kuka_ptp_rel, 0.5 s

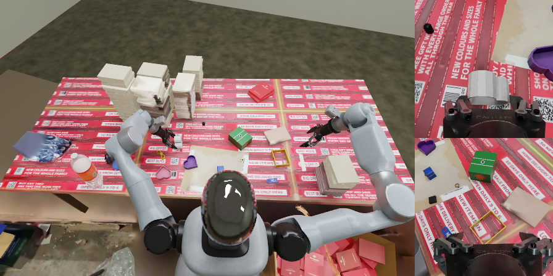R joints -111 -18 87 75 39 -32 -82, 500 -412 228, 19 41 -89, 85 -53 -6, 101. L joints 128 61 -43 -57 -88 -17 58, 596 266 27, 6 -50 -86, -99 -11 0, 70. Camera -154 36 1192, 56 3 -83, 3 -100 -2

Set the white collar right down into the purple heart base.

L: PTP_REL {A1 -0.44, A2 0.03, A3 0.01, A4 0.05, A5 0.08, A6 0.05, A7 0.63}
L: GRIP(29.1)
